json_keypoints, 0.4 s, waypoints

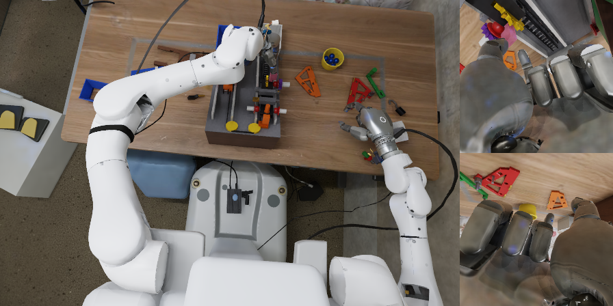R 450 -323 115, 29 36 -89, -93 32 -18, 33, tips -63 -139 237, -59 -182 237, -29 -143 139, -8 -144 134, 11 -149 126. L 578 -60 177, -34 -11 -93, 94 4 -35, 19, tips -62 152 219, -61 179 220, -33 153 124, -12 156 120, 8 161 112. Camera 107 43 1037, 20 2 -98, 8 -100 0
{"right": {"points": [415.1, -366.4, 221.7, 475.2, -331.9, 120.2, 425.6, -314.6, 110.7], "thumb": [-62.8, -139.1, 236.5], "index": [-59.3, -182.2, 237.2], "middle": [-29.1, -142.9, 139.1], "ring": [-8.3, -143.5, 134.2], "little": [11.3, -148.9, 126.0]}, "left": {"points": [619.5, -46.9, 289.1, 596.5, -58.8, 170.3, 559.9, -60.3, 184.0], "thumb": [-62.2, 151.9, 218.9], "index": [-60.7, 179.5, 219.9], "middle": [-32.9, 153.4, 123.6], "ring": [-11.7, 155.9, 120.0], "little": [8.2, 161.3, 112.3]}}

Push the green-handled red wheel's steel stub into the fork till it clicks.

{"right": {"points": [340.6, -473.8, 173.2, 377.3, -452.7, 57.4, 328.4, -425.3, 60.6], "index": [-59.2, -182.1, 237.2]}, "left": {"points": [619.4, -47.0, 289.2, 597.8, -58.9, 169.9, 558.5, -60.5, 184.5], "thumb": [-61.9, 152.4, 218.8], "index": [-60.5, 179.1, 219.7], "ring": [-11.7, 156.0, 119.8]}}
